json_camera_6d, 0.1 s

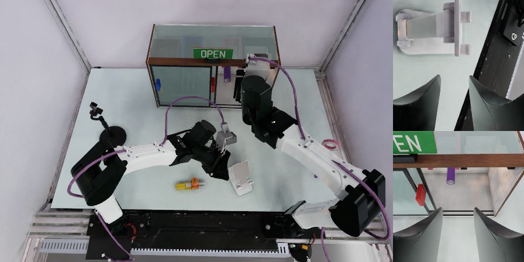R 157 -157 818, 5 -76 65, 100 3 -4, 36. L 99 151 907, 80 39 46, 32 38 -87, 34. Camera 955, -2 -51 -86
{"right": {"position": [0.157, -0.157, 0.818], "rotation": [-0.007, -0.648, -0.761, 0.999, 0.031, -0.036], "gripper": 0.036}, "left": {"position": [0.099, 0.151, 0.907], "rotation": [0.510, -0.842, -0.175, 0.323, 0.376, -0.868], "gripper": 0.034}}

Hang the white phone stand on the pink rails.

{"right": {"position": [0.157, -0.155, 0.820], "rotation": [-0.009, -0.650, -0.760, 0.999, 0.033, -0.039], "gripper": 0.036}, "left": {"position": [0.104, 0.148, 0.907], "rotation": [0.495, -0.846, -0.198, 0.321, 0.390, -0.863], "gripper": 0.034}}
